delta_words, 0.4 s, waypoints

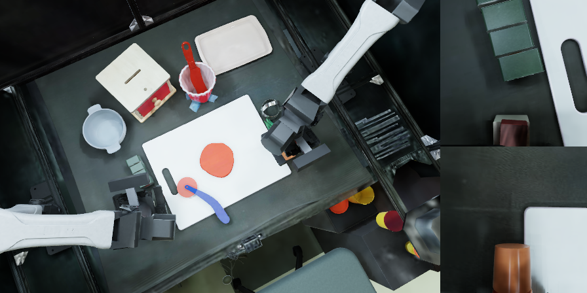R 180 832 191, 14 95 -28, -89 -1 -46, 74. L -194 836 -28, -7 94 33, 98 0 21, 72. Camera 852, 0 98 20, 100 0 0

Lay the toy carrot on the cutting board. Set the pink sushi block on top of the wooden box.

R right 0 close 74 L close 72
